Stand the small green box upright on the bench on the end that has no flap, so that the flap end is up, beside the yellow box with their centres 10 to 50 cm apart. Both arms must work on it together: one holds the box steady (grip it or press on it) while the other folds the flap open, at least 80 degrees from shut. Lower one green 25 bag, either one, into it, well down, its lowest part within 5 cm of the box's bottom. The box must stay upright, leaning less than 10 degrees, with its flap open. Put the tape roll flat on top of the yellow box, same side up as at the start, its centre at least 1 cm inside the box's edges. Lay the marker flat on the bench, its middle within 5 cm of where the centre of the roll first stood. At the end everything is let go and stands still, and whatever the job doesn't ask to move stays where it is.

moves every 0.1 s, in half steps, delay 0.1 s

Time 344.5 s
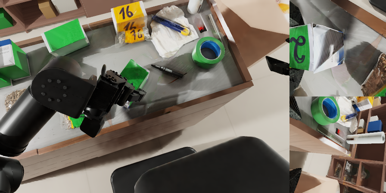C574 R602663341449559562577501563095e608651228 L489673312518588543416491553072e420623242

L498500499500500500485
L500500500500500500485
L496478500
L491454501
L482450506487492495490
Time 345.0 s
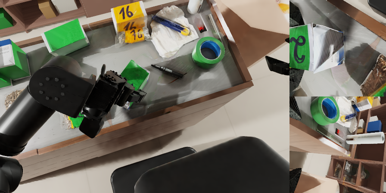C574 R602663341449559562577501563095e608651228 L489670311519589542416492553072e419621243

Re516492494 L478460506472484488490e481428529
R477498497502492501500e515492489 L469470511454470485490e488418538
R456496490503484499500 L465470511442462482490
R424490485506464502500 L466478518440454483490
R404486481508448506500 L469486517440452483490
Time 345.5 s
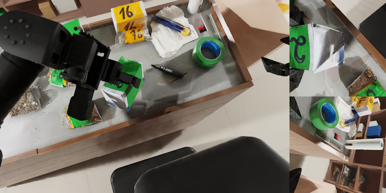C574 R596662340443558558571500570095e611650228 L485662310527596512408522531072e417605251

R393486480508436508500 L472496514439450485490
R385482479505428509500e552474557 L471500516440448488490
R378476481500428511500e557464581 L475504513443446486490
R377478478494432508500 L477508514445444487490
R370476479486442512500 L478514510445442487490
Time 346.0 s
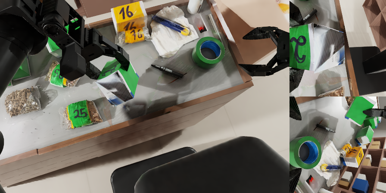C574 R567659333415550516520502598095e618645239 L480659312546586478413539471072e422599258

R366472482480452517500 L485516509447442486490
R363472485475472524500e483488582 L485520509449440482490
R360474486471486527500e470498559 L485518511451438481490
R369488481470498524500 L487524510454436480490
R364488483471506527500 L490524509457436479490
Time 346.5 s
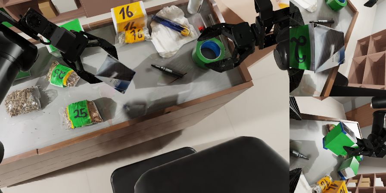C574 R530654327407531482490526596095e613644258 L477662317575562477456521413072e418605252

R369490481480506522500 L492528508459438478490
R375492482492504514500 L494530508463440475490
R373500483498500506500 L497532503474456480490
R367506480 L497530501481472488490
R394506483 L501524503492486494490
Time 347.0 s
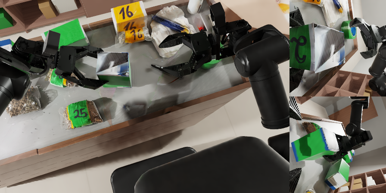C574 R502655324404522483491534594095e598651259 L475669320589545499499500400072e411609241

R423506487 L501524503e509526495
R460504496 L499514502e509520499
R484496497e505498504 L504504502
R497496503e512496503
hold
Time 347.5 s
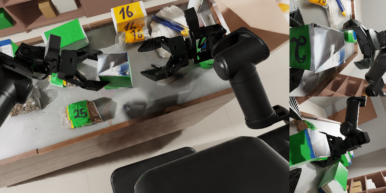C574 R489656321404520482490534593095e590652260 L475672320590544501503498400072e411612240

hold
hold
R474502500
R448506495
R427510486
R422510484501500503500e473500508
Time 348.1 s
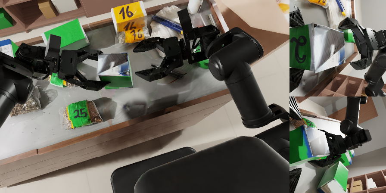C574 R483658321404521483491534594095e588652261 L476672320590544501503498400072e411612240

R449506493e493494517
R479504504
R498500519
R497494518
R496480514e515486526
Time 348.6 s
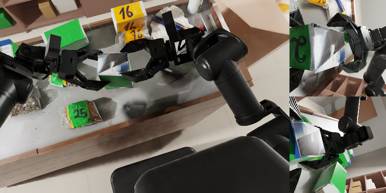C574 R475659322404520483490533594095e585651265 L476672320590544502503498400072e412612240

R498470510502500501500e519484526
R502460516517498501500 L500500496
R500450522529496504500
R497442527541494506500
R497442532545492506500
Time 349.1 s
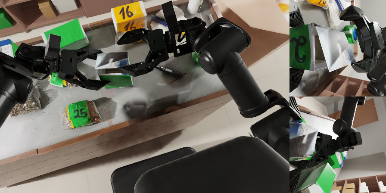C574 R473649324404519482486520597095e587648270 L475672321590544502504498400072e412612240

R498446540547492507500e512472542
R497448549547492507500e506468546
R499464554535494504500
R498472556523496503500
R496490559511498500500
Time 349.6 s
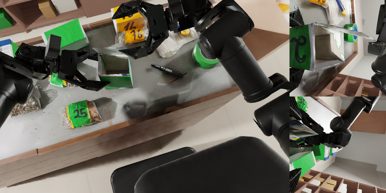C574 R473637335404520483479483596095e588642279 L476672320590544501502498400072e412612240

R495500559
R520496539
R545488521
R561484515
R564488514
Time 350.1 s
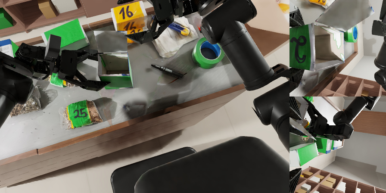C574 R478635345404520482478480596095e587637285 L476672320590544501503498400072e412612240

R539494506
R514498502
hold
hold
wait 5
L500500500500500500525
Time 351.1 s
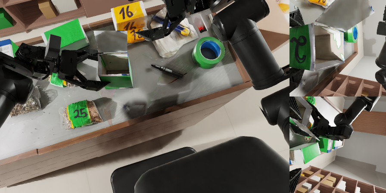C574 R484634346404520483479480596095e591637285 L476672320590544501503498400072e411612240

L500500500500500500525
L500500500501500498521
L502498501501500498511
hold
L504496502
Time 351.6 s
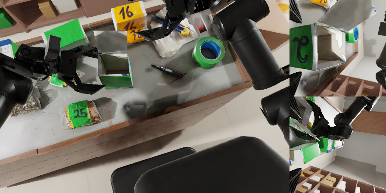C574 R484634346404520483479480596095e591637284 L475673320590544502503497400096e411612240

L504496502
hold
R526510496496504500500 L477488499
R549522493490508498500 L452476499
R591542491476518490484 L442480499501496503500
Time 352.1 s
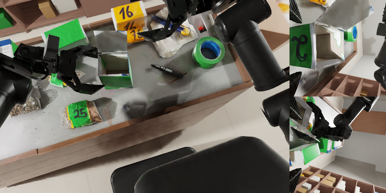C574 R487635345403520483480482596095e594637283 L473671319590543501502497400096e411612239

R617548487465524485484 L449488493499496506500
R638556483465528470469 L470508479490484519500
R641558480465528459476 L486520472483472534500
R643552476474526448474e589462469 L498520460479472543500
R644552474483526438484e580452480 L503514458478472547500
